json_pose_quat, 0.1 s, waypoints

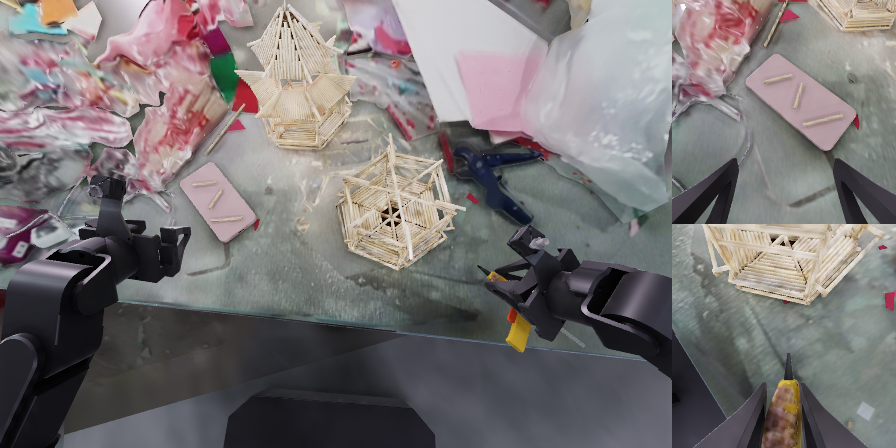R 441 -260 78, 34 43 -84, 77 -64 -1, 26. L 489 252 102, 68 -6 -73, -9 -100 -1, 72. Camera 330 -40 551, 37 5 -93, 6 -100 -3
{"right": {"position": [0.441, -0.260, 0.078], "rotation": [0.128, -0.869, -0.404, -0.257], "gripper": 0.026}, "left": {"position": [0.489, 0.252, 0.102], "rotation": [0.012, 0.929, -0.045, 0.366], "gripper": 0.072}}

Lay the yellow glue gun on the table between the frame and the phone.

{"right": {"position": [0.396, -0.163, 0.158], "rotation": [0.128, -0.866, -0.394, -0.280], "gripper": 0.016}, "left": {"position": [0.435, 0.309, 0.142], "rotation": [0.026, 0.937, -0.091, 0.337], "gripper": 0.073}}
